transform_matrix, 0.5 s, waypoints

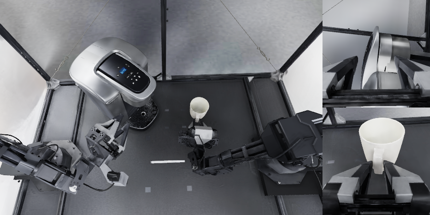R 149 -129 104, 94 -10 -32, -10 -99 2, 16. L 73 138 298, 82 -57 -1, -9 -11 -99, 59. Camera -143 18 841, 44 0 -90, -3 -100 -2
right matrix: 0.319 -0.101 0.942 0.149 -0.011 -0.995 -0.103 -0.129 0.948 0.022 -0.318 0.104; gripper: 0.016
left matrix: -0.564 -0.086 0.822 0.073 -0.815 -0.106 -0.570 0.138 0.137 -0.991 -0.010 0.298; gripper: 0.059

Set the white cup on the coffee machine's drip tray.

right matrix: 0.307 -0.089 0.948 0.146 -0.031 -0.996 -0.084 -0.124 0.951 -0.004 -0.309 0.123; gripper: 0.000
left matrix: -0.564 -0.086 0.822 0.074 -0.815 -0.107 -0.570 0.138 0.136 -0.991 -0.010 0.298; gripper: 0.060
